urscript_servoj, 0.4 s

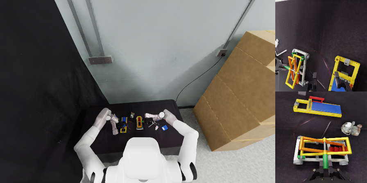R joints 67 34 -95 -57 43 -13 44, 509 -70 49, 13 77 -62, 99 -4 17, 11. L joints -64 42 73 -69 12 -60 -62, 445 143 92, -12 -53 -84, -17 85 -50, 42. Camera -58 14 1181, 67 -3 -74, -7 -100 -3
servoj([1.1612, 0.5941, -1.6641, -0.9927, 0.7548, -0.2221, 0.7730]) # right
rq_move(214) # right
servoj([-1.1253, 0.7334, 1.2689, -1.2058, 0.2148, -1.0518, -1.0761]) # left
rq_move(105) # left

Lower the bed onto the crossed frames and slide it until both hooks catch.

rq_move(255) # right
servoj([-1.2664, 0.6970, 1.4636, -1.3192, 0.3355, -0.9370, -1.1463]) # left
